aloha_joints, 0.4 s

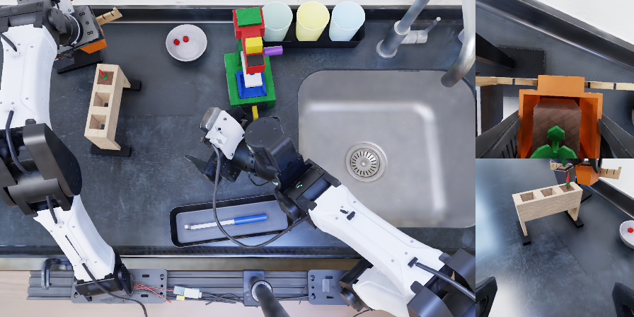R joints 42 78 44 6 -16 -10, 279 66 171, 43 77 -47, 87 -49 0, 94. L joints 11 122 111 -49 5 -11, 526 330 129, 47 0 -88, 32 -93 17, 54. Camera 60 0 885, 24 0 -97, 1 -100 0
[0.186, 2.128, 1.932, -0.864, 0.093, -0.196, 0.57, 0.738, 1.367, 0.774, 0.103, -0.278, -0.170, 0.99]

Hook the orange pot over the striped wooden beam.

[0.186, 2.128, 1.924, -0.856, 0.093, -0.196, 0.13, 0.738, 1.367, 0.774, 0.103, -0.278, -0.170, 1.00]
